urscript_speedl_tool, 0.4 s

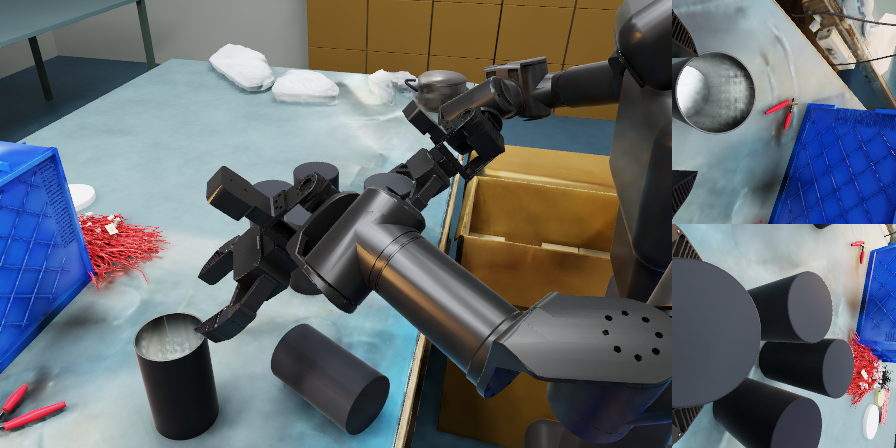R 73 541 909, -76 64 -9, -12 0 99, 87. L -186 493 574, -76 64 -5, -14 -10 99, 94. Camera 663, 0 53 85, 100 1 0

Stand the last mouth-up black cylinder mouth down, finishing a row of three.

speedl(in_tool([0.000, 0.001, 0.000, 0.00, 0.00, 0.00]), a=5) # right
rq_move(52) # right
speedl(in_tool([-0.009, -0.038, 0.015, 0.10, 0.01, 0.09]), a=5) # left
rq_move(0) # left
